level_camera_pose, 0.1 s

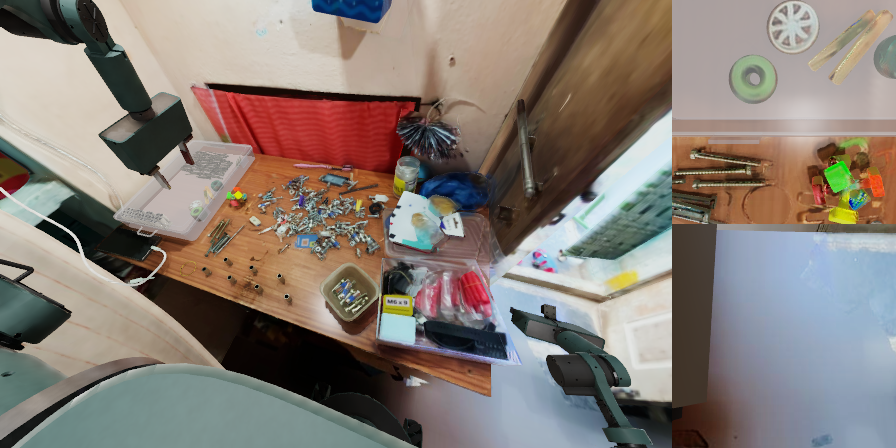R 516 775 183, 20 81 55, 94 -2 -33, 86. L -405 320 415, -25 97 7, 27 0 96, 77. Base. Head 20 55. Camera 467, -8 80 59, 100 10 0
R629694296520581555594498467086 L399580354475597507527500596077 B500500500 E500500

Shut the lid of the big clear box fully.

R629694296521581555594498467086 L402572354476597508528499596086
